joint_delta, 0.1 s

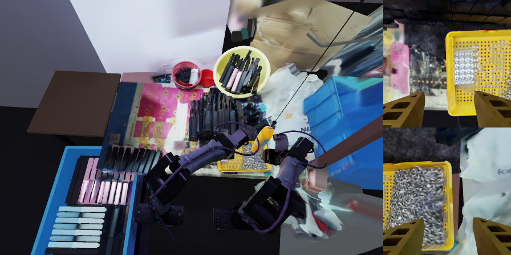R joints -39 83 49 -34 -21 -38, 278 -321 99, 50 5 -86, 7 -100 -2, 48. L joints -49 100 73 -50 -15 -51, 271 -79 106, 34 0 -94, 6 -100 2, 48. Camera -86 27 1003, 47 3 -88, 6 -100 0

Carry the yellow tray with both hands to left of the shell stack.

R509519497520506502497 L495518489515487488497
